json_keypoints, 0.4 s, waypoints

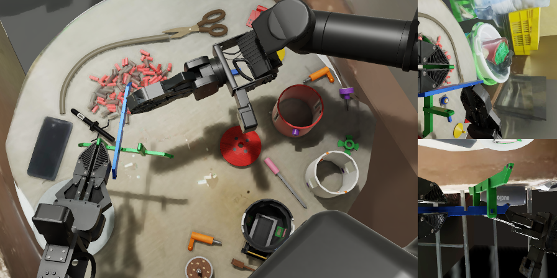R 450 -16 244, 26 96 0, 0 0 100, 16. L 418 84 241, 67 -66 -34, -70 -71 0, 7. Camera 182 20 1005, 17 -13 -98, -61 -79 0
{"right": {"points": [418.7, -131.5, 244.1, 450.2, -15.7, 226.5, 450.2, -15.8, 262.1]}, "left": {"points": [338.6, 163.9, 282.4, 408.9, 74.8, 241.2, 428.0, 94.1, 241.1]}}

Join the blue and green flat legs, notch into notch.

{"right": {"points": [401.7, -118.0, 232.1, 432.7, -2.1, 222.0, 432.8, -2.1, 242.0]}, "left": {"points": [338.4, 163.8, 282.6, 411.1, 77.1, 241.3, 425.2, 91.3, 241.2]}}
